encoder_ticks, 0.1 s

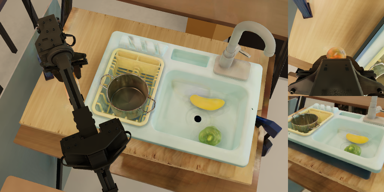R joints 41 37 -37 0 99 10, 318 270 79, -11 -10 -99, 50 -87 3, 32. Camera 4 -12 768, 41 13 -90, 30 -95 0
2509,2464,1624,2043,3174,2164,32

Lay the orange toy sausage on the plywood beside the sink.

2520,2588,1557,2088,3190,2233,0
